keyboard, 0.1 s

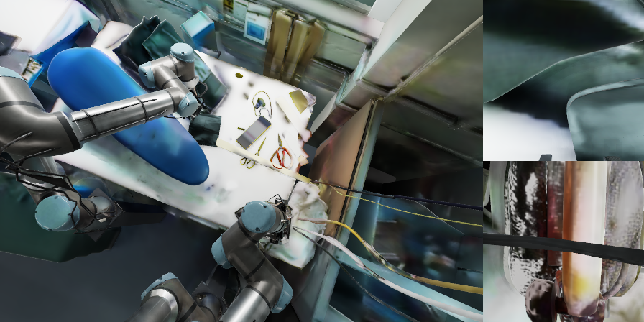R 150 834 -24, 37 93 -7, 18 0 98, 88. L -241 934 434, -12 93 -35, 95 0 -32, 36. Camera 984, 0 97 24, 100 0 0

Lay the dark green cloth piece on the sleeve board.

L> f2 s1
